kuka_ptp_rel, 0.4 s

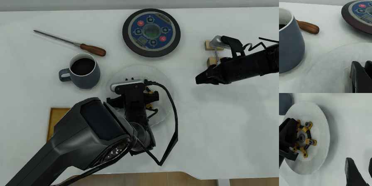R joints -4 136 -65 73 42 -81, 389 -184 88, 16 64 -76, 27 -76 -59, 26. L joints -54 154 -75 -67 -62 15, 400 27 59, 92 8 -39, 9 -100 2, 12. Camera 8 34 863, 41 -4 -91, -5 -100 2

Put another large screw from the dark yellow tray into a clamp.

R: GRIP(26.1)
L: PTP_REL {A1 0.05, A2 0.26, A3 -0.19, A4 0.23, A5 0.00, A6 -0.19}
L: GRIP(26.8)
